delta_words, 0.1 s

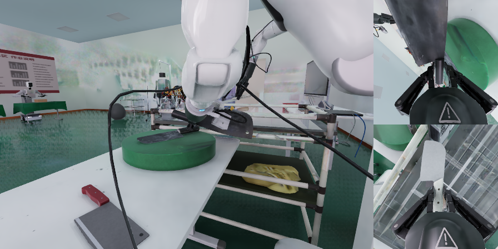R 346 50 1205, -36 93 -6, -18 -1 98, 27. L 24 111 686, -3 34 94, -36 87 -33, 31. Camera 306, 0 19 98, 100 2 0

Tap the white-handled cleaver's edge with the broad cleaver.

R left 1 down 2 away 32 tipaway 1 cw 5 tipleft 2 close 27 L right 0 tipaway 0 close 31
